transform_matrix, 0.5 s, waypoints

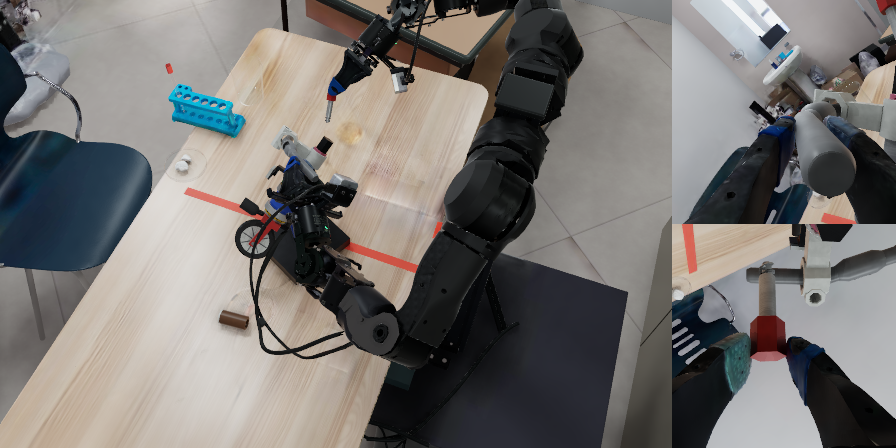R 334 -116 292, 43 69 -58, -26 71 66, 19. L 327 60 295, 54 -83 14, -53 -47 -71, 15. Camera -20 739 1240, 21 -52 -83, -93 -38 0
right matrix: -0.864 -0.257 0.432 0.334 0.136 0.707 0.694 -0.116 -0.484 0.659 -0.576 0.292; gripper: 0.019
left matrix: -0.650 -0.529 0.545 0.327 -0.310 -0.470 -0.826 0.060 0.694 -0.706 0.142 0.295; gripper: 0.015

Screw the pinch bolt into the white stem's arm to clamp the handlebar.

right matrix: -0.864 -0.258 0.433 0.334 0.136 0.707 0.694 -0.116 -0.485 0.658 -0.576 0.292; gripper: 0.000
left matrix: -0.614 -0.637 0.465 0.339 -0.283 -0.372 -0.884 0.054 0.737 -0.675 0.048 0.295; gripper: 0.000
